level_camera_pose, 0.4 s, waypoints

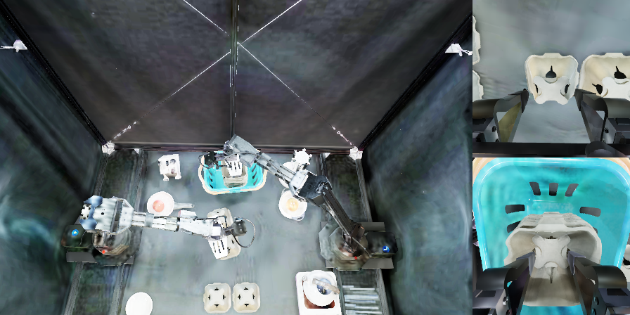R 16 1122 502, 2 100 -1, 13 -1 -99, 42. L -31 1170 211, 21 98 -1, -26 7 96, 60. Camera 1254, 2 90 44, 100 -2 0
R504781376502600499513499401042 L492792303521598499474507596060

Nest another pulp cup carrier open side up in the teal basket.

R504781375503600499514499401039 L496801303500600499469501595061
